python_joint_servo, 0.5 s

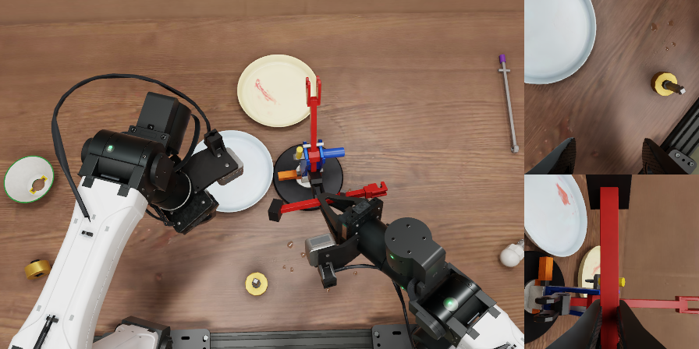R joints 39 42 22 -3 -1 -78, 230 -57 207, 71 60 -37, 41 8 91, 10. L joints -17 80 77 -82 14 36, 222 143 220, 2 -27 -96, -81 -58 14, 42. Camera 36 40 917, 32 1 -95, -2 -100 -1
right.servo_j([0.678, 0.727, 0.384, -0.045, -0.025, -1.357])
right.gripper.move(0.010)
left.servo_j([-0.290, 1.388, 1.352, -1.436, 0.246, 0.636])
left.gripper.move(0.042)

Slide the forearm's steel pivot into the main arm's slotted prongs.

right.servo_j([0.933, 0.819, 0.268, 0.224, 0.174, -1.552])
right.gripper.move(0.000)
left.servo_j([-0.636, 1.660, 1.608, -1.527, 0.304, 0.705])
